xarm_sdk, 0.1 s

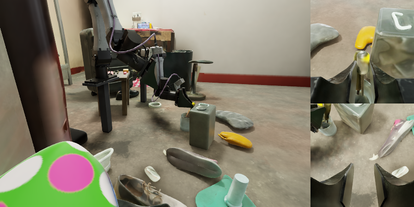R 321 -349 320, 78 32 -54, 38 -92 -1, 35. L 460 -117 164, 99 -16 1, -16 -99 3, 20. Camera 545 -1024 490, -30 89 -34, 95 32 0
right.set_servo_cartesian([321.0, -349.3, 319.8, -179.3, -57.1, 21.8])
right.set_gripper_position(339)
left.set_servo_cartesian([460.4, -117.5, 164.3, 76.8, -88.0, 94.1])
left.set_gripper_position(195)

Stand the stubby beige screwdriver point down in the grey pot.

right.set_servo_cartesian([321.1, -349.4, 319.8, -179.4, -57.0, 21.8])
right.set_gripper_position(337)
left.set_servo_cartesian([448.2, -114.7, 135.2, 81.6, -88.4, 89.4])
left.set_gripper_position(0)
